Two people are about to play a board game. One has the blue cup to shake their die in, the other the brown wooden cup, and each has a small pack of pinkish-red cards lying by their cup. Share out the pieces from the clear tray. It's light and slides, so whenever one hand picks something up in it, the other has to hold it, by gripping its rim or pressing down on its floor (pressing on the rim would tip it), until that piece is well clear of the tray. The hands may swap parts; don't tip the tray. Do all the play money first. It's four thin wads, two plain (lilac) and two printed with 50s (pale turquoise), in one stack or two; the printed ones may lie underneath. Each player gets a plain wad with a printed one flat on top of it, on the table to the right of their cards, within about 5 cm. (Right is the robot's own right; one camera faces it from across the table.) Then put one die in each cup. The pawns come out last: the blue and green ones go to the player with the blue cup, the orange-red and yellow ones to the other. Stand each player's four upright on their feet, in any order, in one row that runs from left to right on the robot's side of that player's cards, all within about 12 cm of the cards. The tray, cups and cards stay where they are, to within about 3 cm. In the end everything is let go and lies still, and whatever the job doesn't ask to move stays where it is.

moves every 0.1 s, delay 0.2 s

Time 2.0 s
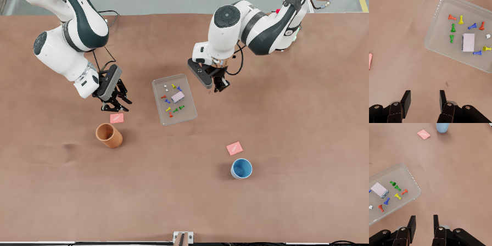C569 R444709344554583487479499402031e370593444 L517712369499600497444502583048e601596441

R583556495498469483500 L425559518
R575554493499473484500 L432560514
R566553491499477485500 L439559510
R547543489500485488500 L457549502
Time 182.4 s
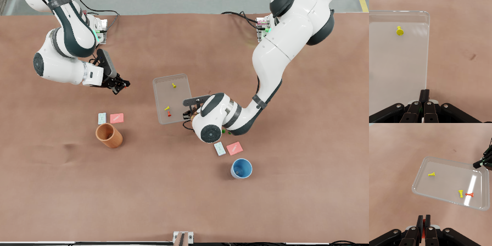C569 R430721378562572530545498411008e367593443 L504753362488579560598500520002e588644397

R489548487521497461493
R487556486520497465493
R488560488518496470493
R496553492513496480493
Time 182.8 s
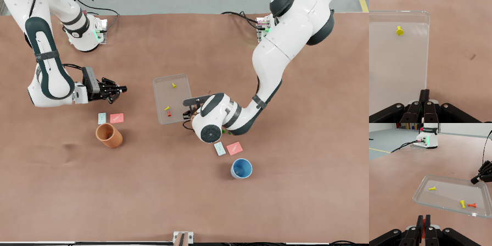C569 R425732376584539539543497410008e376607421 L504753362488579560598500520002e588644397

R504538493507495486493e437550445
R504517492502495490493e444530469
R499508492499495495493
R496503496498495498493
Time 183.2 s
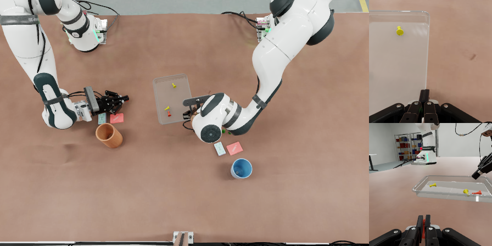C569 R425750375589520542542502409008e369626399 L504753362488579560598500520002e588644397

R497504502499494500493e487506496
R499502505499493500493
R498500505500494500493
R496499504500494500493
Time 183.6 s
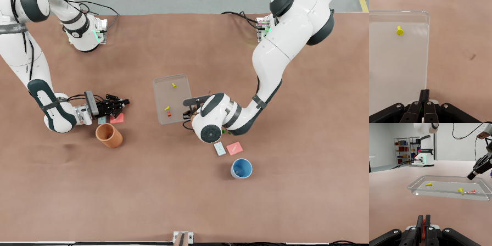C569 R425752373589519541542500409008e361629396 L504753362488579560598500520002e588644397

R495499503500494500493
R495499503500495500493
R495499503500495500493
R495499504500495500493
R495499504500495500493
R495499504500495500493
R495498504500495500493
R495498504500495500493
R496498503501496500493
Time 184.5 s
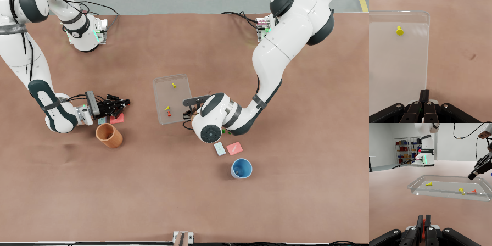C569 R425752373589519542543499410008e361629395 L504753362488579560598500520002e588644397

R496498502501496500493
R496498503501496500493
R497498502501496500493
R497498503501496500493
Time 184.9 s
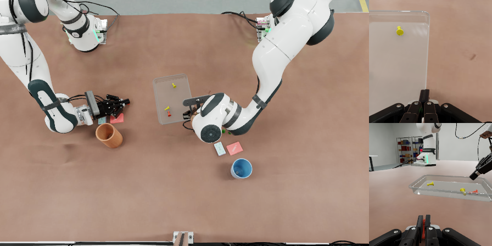C569 R425752373588519542543499410008e360629395 L504753362488579560598500520002e588644397

R497498503501497500493
R497498503501497500493
R497498503501497500493
R497498503501497500493
R497498503501497500493
R497498502
R498498501
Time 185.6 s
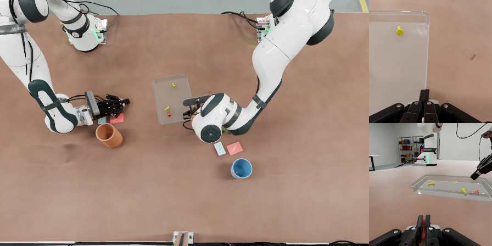C569 R424752374588520544545499411008e360630395 L504753362488579560598500520002e588644397

R499498500
hold
hold
hold
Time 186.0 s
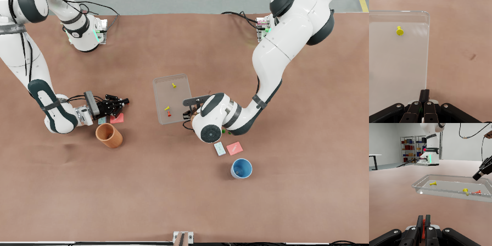C569 R424752374587520545546498411008e360630395 L504753362488579560598500520002e588644397

hold
R500499500502500500523
R500499500502500501523
R500499500501500501523
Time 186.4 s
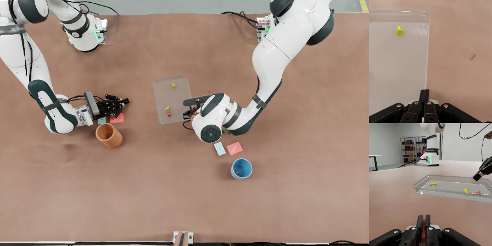C569 R424752374587519545546498411008e360630395 L504753362488579560598500520002e588644397

R500499500501500501513
hold
hold
hold
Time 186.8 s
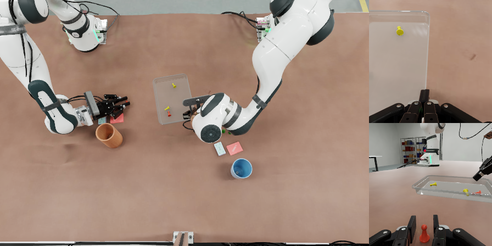C569 R424752374587519545546499411031e360630395 L504753362488579560598500520002e588644397

hold
hold
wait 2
R500494500
R500488500
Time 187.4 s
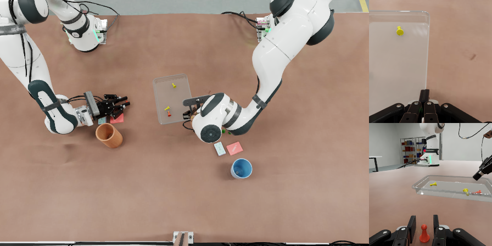C569 R424752374587519545546500411031e360630395 L504753362488579560598500520002e588644397

R501477500
R501466501498500501500e490472518
R506460504495500507500e495453532
R510458508492501513500
R519467516485501526500
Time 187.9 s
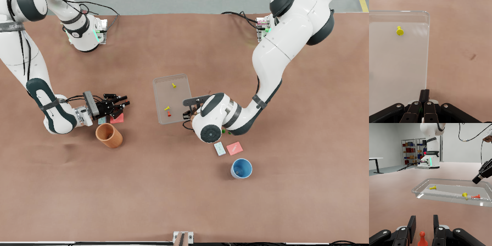C569 R425746373587518546547500412031e360625399 L504753362488579560598500520002e588644397

R527476524480501536500
R536485531475500544500
R540488536473500548500
R539491537471500549500
